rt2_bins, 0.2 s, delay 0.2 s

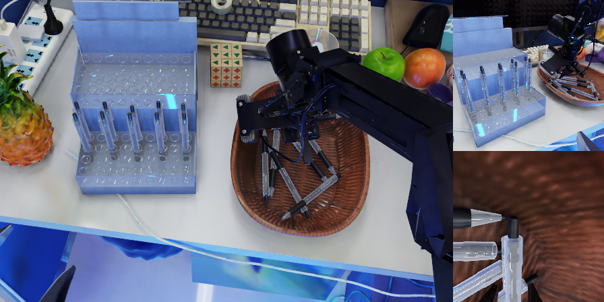R 515 -170 27, 41 -9 -91, 91 11 40, 21. L 216 185 185, 83 -55 -2, -55 -83 -1, 88. Camera -3 -1 724, 55 -5 -83, -4 -100 4

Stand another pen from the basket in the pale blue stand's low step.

0 129 128 128 128 128 128 255 128 128 128 128 128 128 0
